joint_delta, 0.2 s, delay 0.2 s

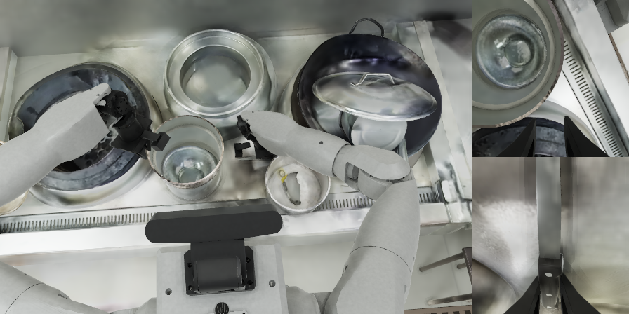R joints -59 -30 92 73 27 -47 85, 563 -174 15, -13 -35 -93, 99 3 -15, 17. L joints 80 61 -89 -110 10 20 83, 480 197 300, -20 -18 -96, -87 49 9, 24. Camera 12 -23 1336, 39 -2 -92, -8 -100 -1

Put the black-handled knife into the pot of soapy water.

R457463509588509503533486 L500500500500500500500502
